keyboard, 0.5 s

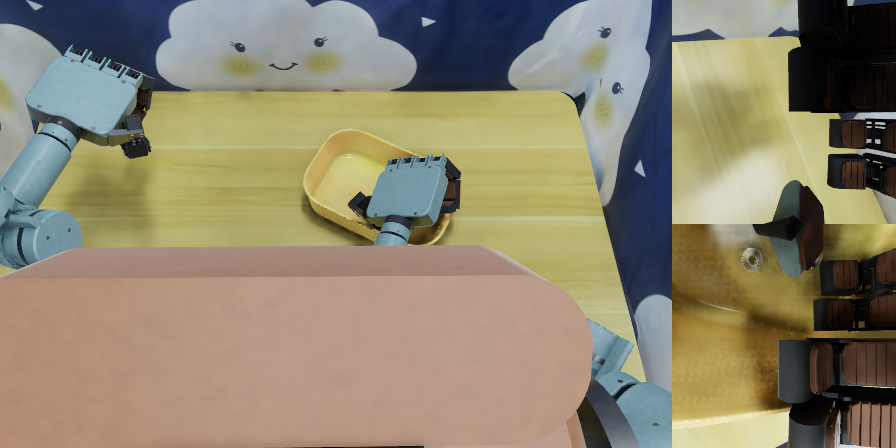R 152 835 454, 43 90 -7, -61 23 -76, 9, tips -69 -82 99, -70 -103 107, -46 -106 100, -14 -82 62, 5 -92 52. L -290 681 496, -16 99 2, -9 -3 100, 20, tips -72 82 101, -70 109 105, -48 122 106, -12 82 60, 8 91 52. Camera 846, 1 90 44, 100 -1 0

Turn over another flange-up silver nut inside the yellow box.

R> d1 r2 s1 z9 thumb -2 2 3 middle -3 -8 5
